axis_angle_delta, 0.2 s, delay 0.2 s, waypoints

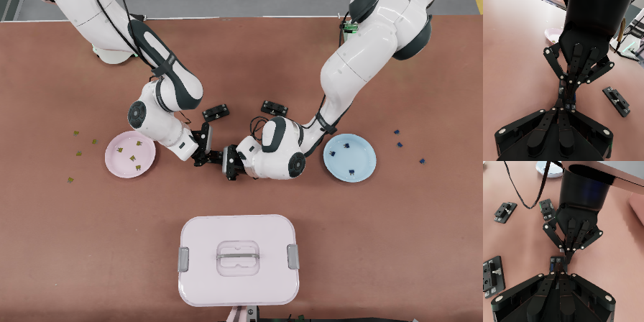R 480 -102 40, -3 47 -88, 99 -8 -8, 3. L 500 -75 22, -28 -67 -69, -95 7 31, 0. Camera 869 28 1034, -35 -3 -94, -1 100 -2

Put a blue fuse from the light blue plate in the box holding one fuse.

right position: -0.1 0.0 0.3; rotation: 0.21 0.54 -0.81 0.8; gripper: 1.6
left position: -0.8 1.4 2.6; rotation: -0.20 0.66 -0.73 0.8; gripper: 0.0
